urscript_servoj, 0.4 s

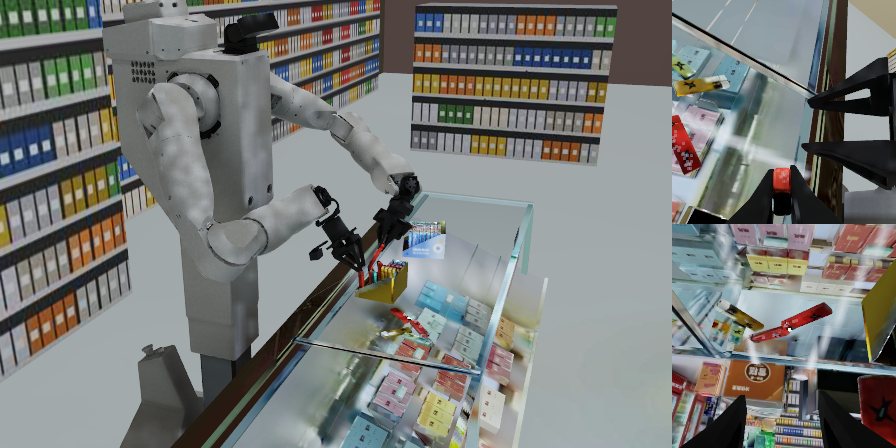R joints -47 -39 86 123 79 10 88, 438 -27 149, 61 -6 -79, -4 99 -11, 44. L joints 47 54 -71 -103 64 35 38, 478 48 181, -10 -84 -54, -85 -21 48, 10. Camera 962 -1655 891, -32 88 -34, 94 34 0
servoj([-0.8166, -0.6759, 1.4944, 2.1449, 1.3796, 0.1794, 1.5397]) # right
rq_move(129) # right
servoj([0.8132, 0.9454, -1.2457, -1.8008, 1.1121, 0.6047, 0.6654]) # left
rq_move(227) # left

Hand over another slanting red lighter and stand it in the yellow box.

servoj([-0.7970, -0.6231, 1.3548, 2.0005, 1.1221, 0.1086, 1.5440]) # right
rq_move(128) # right
servoj([0.6798, 1.1670, -1.1975, -2.0636, 1.1635, 0.5447, 0.2811]) # left
rq_move(255) # left
